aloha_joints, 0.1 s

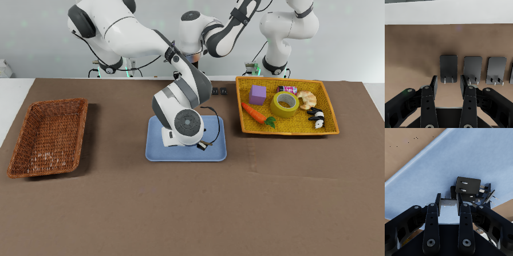R joints 18 39 18 -79 5 99 70, 497 -19 39, -41 6 -91, -55 -81 20, 30. L joints -15 0 -58 -140 10 143 106, 207 -27 25, 10 -1 -100, 2 100 0, 41. Camera 1033 -45 868, -58 3 -81, 2 100 2
[-0.258, 0.007, -1.016, -2.446, 0.179, 2.497, 1.849, 0.46, 0.311, 0.680, 0.320, -1.384, 0.087, 1.720, 1.222, 0.34]

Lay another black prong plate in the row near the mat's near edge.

[-0.258, 0.007, -1.016, -2.446, 0.179, 2.497, 1.849, 0.46, 0.313, 0.688, 0.321, -1.372, 0.085, 1.715, 1.225, 0.00]
